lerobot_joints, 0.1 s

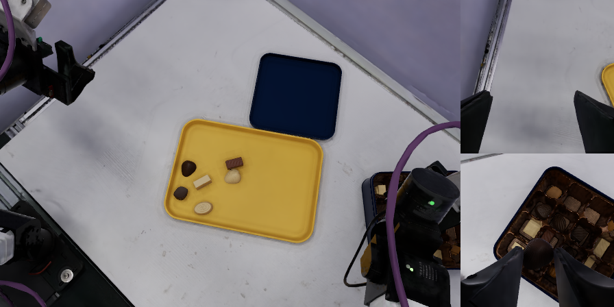R joints 22 117 95 -18 28 23, 532 -165 147, 80 -19 -57, -24 -97 -2, 32. L joints 28 58 52 -27 14 9, 293 421 223, 84 17 -51, 20 -98 0, 86. Camera 247 -6 762, 19 20 -96, 68 -73 -2
{"right_j1.pos": 21.6, "right_j2.pos": 117.3, "right_j3.pos": 95.1, "right_j4.pos": -18.0, "right_j5.pos": 28.5, "right_j6.pos": 23.0, "right_grip.pos": 37, "left_j1.pos": 27.9, "left_j2.pos": 57.6, "left_j3.pos": 52.1, "left_j4.pos": -26.7, "left_j5.pos": 14.0, "left_j6.pos": 8.6, "left_grip.pos": 100}

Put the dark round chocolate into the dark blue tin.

{"right_j1.pos": 17.0, "right_j2.pos": 122.7, "right_j3.pos": 106.4, "right_j4.pos": -31.1, "right_j5.pos": 30.8, "right_j6.pos": 28.2, "right_grip.pos": 33, "left_j1.pos": 27.9, "left_j2.pos": 57.6, "left_j3.pos": 52.1, "left_j4.pos": -26.7, "left_j5.pos": 14.0, "left_j6.pos": 8.6, "left_grip.pos": 100}
